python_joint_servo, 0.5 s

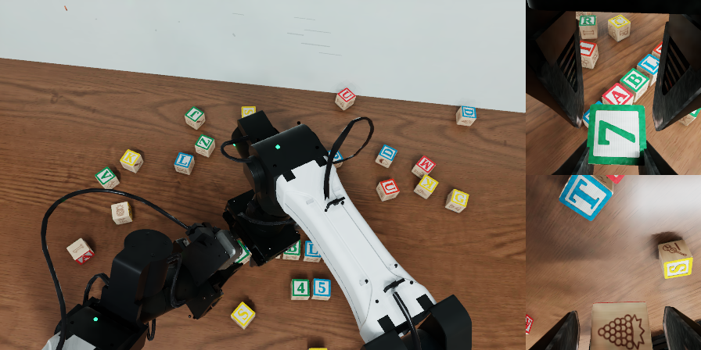R joints 34 133 125 -84 -20 80, 343 40 119, -21 26 -94, -74 -67 -2, 50. L joints -21 81 31 13 23 16, 323 63 115, 57 -62 -55, -74 -68 0, 29. Camera 134 9 777, 46 3 -89, 11 -99 3
right.servo_j([0.592, 2.314, 2.187, -1.460, -0.349, 1.395])
right.gripper.move(0.050)
left.servo_j([-0.372, 1.408, 0.544, 0.234, 0.401, 0.273])
left.gripper.move(0.029)

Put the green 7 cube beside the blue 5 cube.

right.servo_j([0.592, 2.315, 2.189, -1.463, -0.349, 1.394])
right.gripper.move(0.019)
left.servo_j([-0.371, 1.408, 0.543, 0.236, 0.405, 0.276])
left.gripper.move(0.019)
